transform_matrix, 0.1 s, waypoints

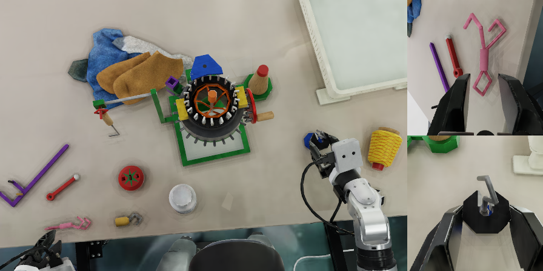R 303 -224 52, 84 25 -49, 28 -96 0, 40. L 119 343 47, 72 -22 -65, -69 -16 -71, 26. Camera 90 39 927, 26 -1 -96, -4 -100 0
right matrix: 0.470 0.283 0.836 0.303 0.139 -0.959 0.247 -0.224 0.871 0.000 -0.491 0.052; gripper: 0.040
left matrix: -0.056 -0.687 0.725 0.119 -0.962 -0.158 -0.224 0.343 0.268 -0.710 -0.651 0.047; gripper: 0.026

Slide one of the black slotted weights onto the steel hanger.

right matrix: 0.480 0.267 0.836 0.306 0.136 -0.964 0.229 -0.223 0.866 0.004 -0.499 0.049; gripper: 0.000
left matrix: -0.053 -0.693 0.719 0.118 -0.965 -0.150 -0.215 0.343 0.257 -0.705 -0.660 0.047; gripper: 0.027
